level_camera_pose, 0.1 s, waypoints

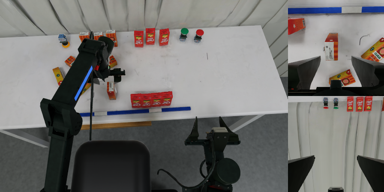R 217 666 196, 0 8 100, -100 0 0, 79. L -165 794 404, 0 100 0, -100 0 -5, 65. Camera 927, 0 92 39, 100 0 0
R554667299500508600400500500079 L459699351500600500400500495065

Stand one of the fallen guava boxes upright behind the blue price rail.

R554667299499509600400499499080 L459702351500600501400500495064
